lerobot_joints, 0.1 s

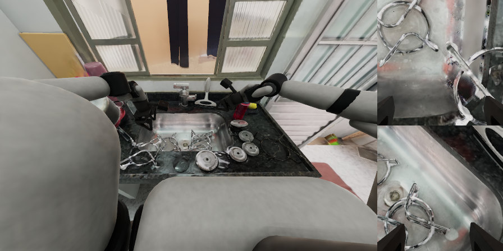R joints -53 62 -50 -114 63 39 -14, 547 -119 148, 46 54 -71, 76 -66 -1, 53. L joints -55 78 -53 -125 6 35 -73, 434 235 120, -4 -15 -99, -100 -1 4, 72. Torso joints 699. Base. Camera 64 58 488, 69 -1 -72, 0 -100 1
{"right_j1.pos": -53.0, "right_j2.pos": 61.6, "right_j3.pos": -50.3, "right_j4.pos": -113.6, "right_j5.pos": 62.7, "right_j6.pos": 38.8, "right_j7.pos": -13.8, "right_grip.pos": 59, "left_j1.pos": -55.3, "left_j2.pos": 77.7, "left_j3.pos": -53.4, "left_j4.pos": -125.4, "left_j5.pos": 6.1, "left_j6.pos": 34.5, "left_j7.pos": -72.8, "left_grip.pos": 80, "t1.pos": 698.7, "forward.pos": 0.0, "left.pos": 0.0, "turn_left.pos": 0.0}

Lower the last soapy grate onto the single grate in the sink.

{"right_j1.pos": -53.0, "right_j2.pos": 61.6, "right_j3.pos": -50.3, "right_j4.pos": -113.6, "right_j5.pos": 62.7, "right_j6.pos": 38.8, "right_j7.pos": -13.8, "right_grip.pos": 59, "left_j1.pos": -56.0, "left_j2.pos": 82.4, "left_j3.pos": -54.4, "left_j4.pos": -128.5, "left_j5.pos": 10.1, "left_j6.pos": 37.3, "left_j7.pos": -69.3, "left_grip.pos": 85, "t1.pos": 698.7, "forward.pos": 0.0, "left.pos": 0.0, "turn_left.pos": 0.0}
